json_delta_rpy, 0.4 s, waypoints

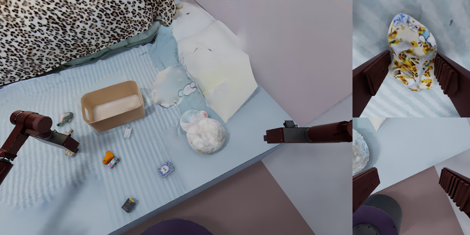R 544 -379 200, 34 0 -94, 0 -100 1, 76. L 567 508 17, 1 0 -100, -29 -96 -1, 49. Base. Head 0 60. Camera 295 -1 784, 50 0 -87, 0 -100 0

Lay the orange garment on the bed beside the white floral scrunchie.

{"right": {"rotation": {"roll": -0.1, "pitch": -0.1, "yaw": 0.0}}, "left": {"position": {"x": -1.0, "y": 0.1, "z": -2.5}, "rotation": {"roll": 0.0, "pitch": 0.2, "yaw": -0.4}, "grip": 0.79}}
